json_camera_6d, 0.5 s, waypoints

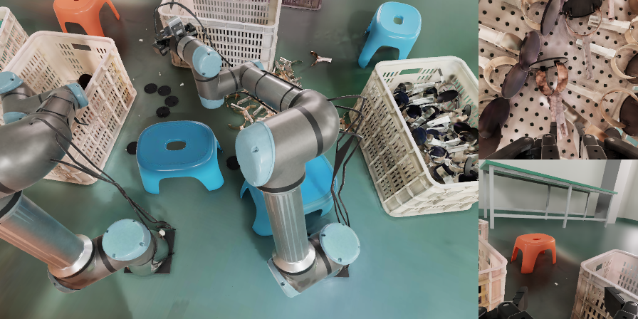R -249 -438 955, -53 -56 64, 80 -58 17, 87. L -663 -84 1075, 6 46 89, 96 -27 7, 24. Camera 1017, 0 -48 -88
{"right": {"position": [-0.249, -0.438, 0.955], "rotation": [-0.274, -0.597, -0.754, 0.800, -0.577, 0.166], "gripper": 0.087}, "left": {"position": [-0.663, -0.084, 1.075], "rotation": [-0.273, -0.847, 0.456, 0.960, -0.271, 0.072], "gripper": 0.024}}

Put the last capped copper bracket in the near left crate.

{"right": {"position": [-0.249, -0.438, 0.955], "rotation": [-0.274, -0.598, -0.753, 0.800, -0.577, 0.167], "gripper": 0.088}, "left": {"position": [-0.668, -0.179, 0.929], "rotation": [-0.275, -0.846, 0.457, 0.959, -0.273, 0.072], "gripper": 0.023}}
